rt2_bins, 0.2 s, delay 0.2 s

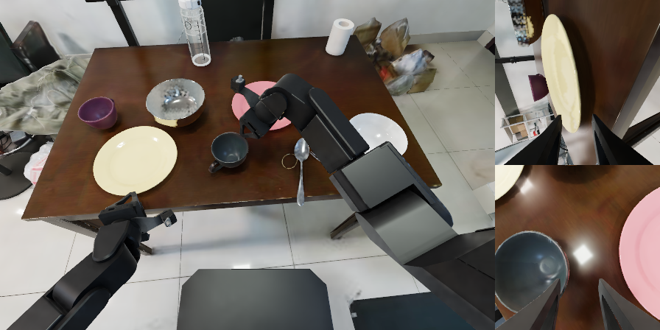R 596 24 84, 18 46 -87, 83 -55 -12, 40. L 411 302 40, 86 21 -46, -44 -12 -89, 31. Base. Camera 218 26 548, 50 0 -87, 0 -100 0

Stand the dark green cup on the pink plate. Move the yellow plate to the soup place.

0 128 132 128 131 125 129 154 134 130 126 129 128 127 174 128 128 128
